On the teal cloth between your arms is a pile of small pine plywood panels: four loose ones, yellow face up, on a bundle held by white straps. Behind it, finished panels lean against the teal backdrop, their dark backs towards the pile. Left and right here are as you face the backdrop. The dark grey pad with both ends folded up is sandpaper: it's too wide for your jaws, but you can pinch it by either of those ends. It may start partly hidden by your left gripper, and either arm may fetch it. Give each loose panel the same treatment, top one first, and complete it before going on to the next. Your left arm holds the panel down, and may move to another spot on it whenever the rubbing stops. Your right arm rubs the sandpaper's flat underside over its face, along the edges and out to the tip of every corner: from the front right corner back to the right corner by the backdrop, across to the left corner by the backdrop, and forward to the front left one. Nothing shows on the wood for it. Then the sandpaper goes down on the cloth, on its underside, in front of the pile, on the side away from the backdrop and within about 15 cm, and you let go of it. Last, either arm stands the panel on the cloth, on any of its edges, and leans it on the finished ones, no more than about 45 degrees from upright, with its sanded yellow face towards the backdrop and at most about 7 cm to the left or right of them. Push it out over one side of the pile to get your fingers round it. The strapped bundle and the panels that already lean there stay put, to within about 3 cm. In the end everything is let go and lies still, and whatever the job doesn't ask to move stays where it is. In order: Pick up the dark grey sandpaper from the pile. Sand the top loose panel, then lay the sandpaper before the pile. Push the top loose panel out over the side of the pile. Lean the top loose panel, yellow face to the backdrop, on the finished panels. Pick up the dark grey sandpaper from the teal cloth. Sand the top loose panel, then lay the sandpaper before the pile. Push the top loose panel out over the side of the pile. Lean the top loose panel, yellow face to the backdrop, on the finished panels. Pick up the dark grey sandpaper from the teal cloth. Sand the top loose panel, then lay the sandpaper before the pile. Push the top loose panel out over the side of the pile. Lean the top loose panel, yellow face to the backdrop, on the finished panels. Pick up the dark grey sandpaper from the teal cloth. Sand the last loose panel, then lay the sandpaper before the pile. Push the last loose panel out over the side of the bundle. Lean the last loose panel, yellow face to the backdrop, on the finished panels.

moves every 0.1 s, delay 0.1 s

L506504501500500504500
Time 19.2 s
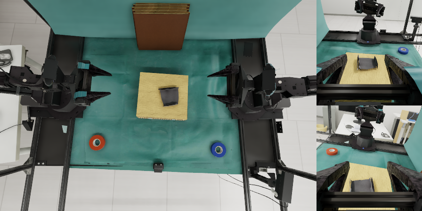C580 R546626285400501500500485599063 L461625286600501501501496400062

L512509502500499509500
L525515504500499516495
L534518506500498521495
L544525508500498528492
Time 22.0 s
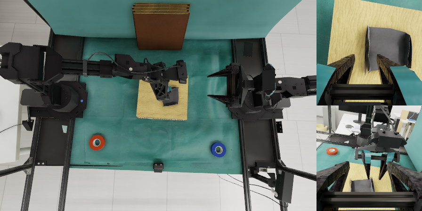C580 R546626285400501500500485599063 L515665296542591505511501401036

hold
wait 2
L502508499
L505514498500501501500
L508524499
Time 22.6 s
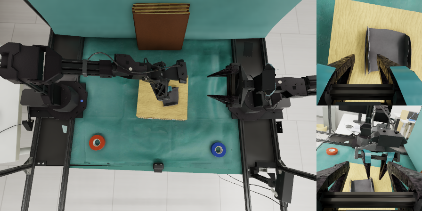C580 R546626285400501500500485599063 L516665296543590505511501401036

L510532498500502502500
L508529499
L504525499
L501518499500501501479
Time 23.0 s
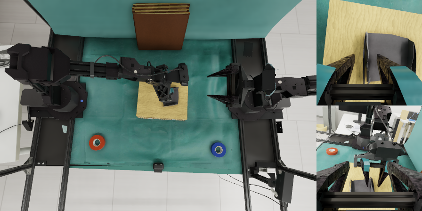C580 R546626285400501500500485599063 L519672296543590505510500401036

L498515499500501502479
L496514499500501503488
L496513500501501503500
L496513500501501503500
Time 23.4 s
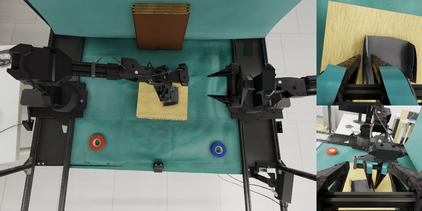C580 R546626285400501500500485599063 L519673296544590505510500401016

L497512499500501503500
L497510499500501503500
L498506499500501502484
L498503500500500501484
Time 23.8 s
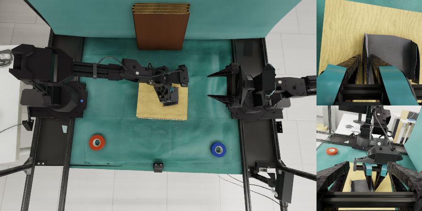C580 R546626285400501500500485599063 L519675296543590505509501400006

L499502500500500501495
L499503500
L499502500
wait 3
L499493500
L500486500
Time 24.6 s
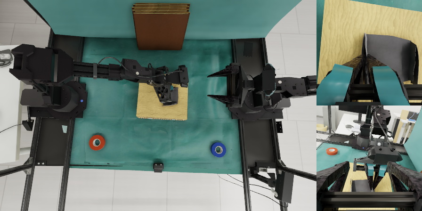C580 R546626285400501500500485599063 L518675296542591505509501400003

L498478499500493500497
L498471498500486498498
L498470496501477497498
L498470495502472496498
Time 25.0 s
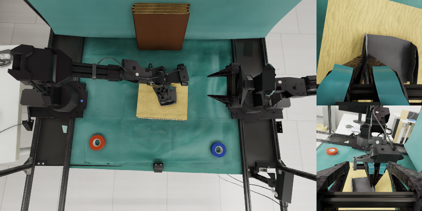C580 R546626285400501500500485599063 L515674296536593511527501404003

L498473493502470495498
L498475493503469495498
L497476495503469495498
L497480495503469496498
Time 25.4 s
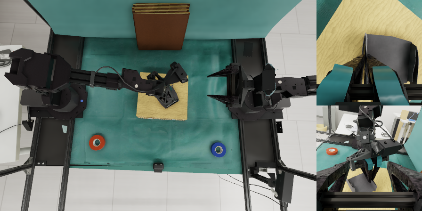C580 R546626285400501500500485599063 L512670293529592527563503422003

L497485496502469496498
L496489496502468497498
L496490495502468498498
L495490495502468498498
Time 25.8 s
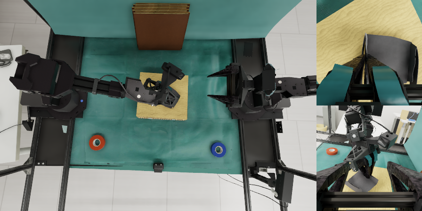C580 R546626285400501500500485599063 L509669292516591538589503455003

L495490494502468498498
L495492494502468498498
L495494495501470498498
L496496494501472497498
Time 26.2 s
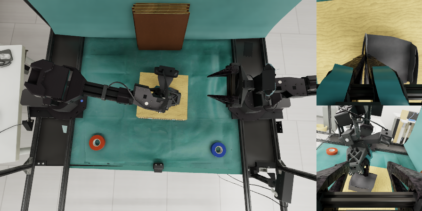C580 R546626285400501500500485599063 L506669290499590543600504494003

L497500495501480498498
L499503496501486498498
L502506497500493497498
L503506498500498497498
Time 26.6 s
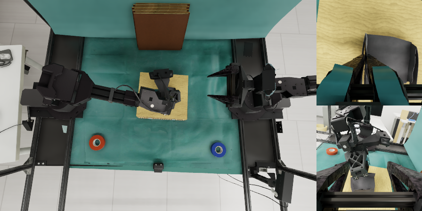C580 R546626285400501500500485599063 L504673289490590542599504515003

L503502499
hold
L500497500501499499528
L500496500501499499528
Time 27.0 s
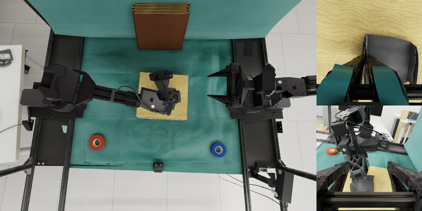C580 R546626285400501500500485599063 L505675289491590542599503515010

L501496500501500499519
L501496499
L501496500
L501496499
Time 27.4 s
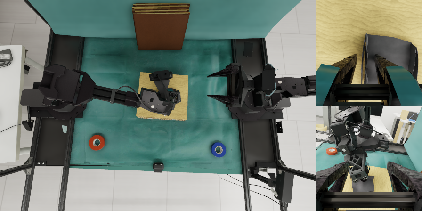C580 R546626285400501500500485599063 L505674289491590542599503515029

L500497500
L500497500
L500497500
R496503500496500496500 L500491500
R493507499493500492500 L501484500
R485511498486501485500 L502477500498501495500
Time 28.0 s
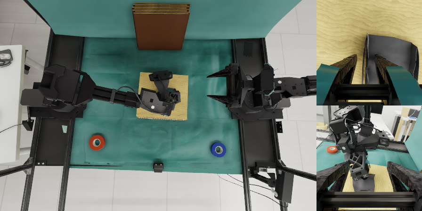C580 R545629285400506500499488599063 L504673289490590543599504516029

R479512498481502480500 L503473499497502491500
R474516496477505474492 L498470497487512488500
R471519495475507471492 L490471495478522488500
R470519496478512470492 L483482494471532483500
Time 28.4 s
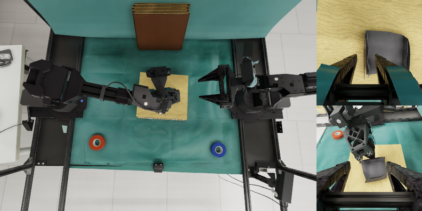C580 R537637285407537499506517598056 L504664286506595530600493500029

R470519495481514470500 L478494495468536478500
R471518494485517471494 L476502494475533471500
R471518495487520471500 L475505492481526465500
R471517495491523474494 L475506491492519463505
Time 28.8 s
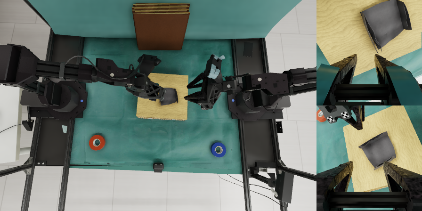C580 R527647283430571505538531587049 L495662283541591489583458463029

R471515496494526475500 L476506492500512462505
R471515495498529478494 L475507494512507466500
R470514496501531481500 L474508497520503469500
R471513496505533485494 L477508492524504476500
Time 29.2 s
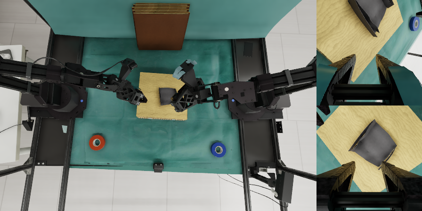C580 R518657282461590521576518563042 L486662279574566489551434445033

R481503498505521492500 L483508495522503487500
R481502497506522493500 L481510499527500491500
R479501498507525495500 L476512500537497496500
R480504497509527496500 L469515496544497500500
